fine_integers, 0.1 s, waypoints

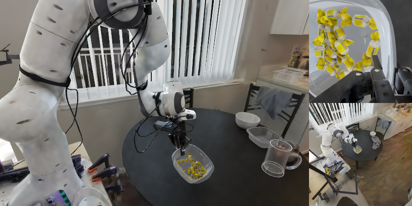R 509 -46 111, 2 -25 -97, -9 96 -25, 15. Camera 38 -508 652, 52 76 -40, 83 -56 0
50924,-4599,11055,-1379,31024,-3913,1513

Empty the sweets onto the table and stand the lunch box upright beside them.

49042,1437,15251,-2291,31429,2049,0
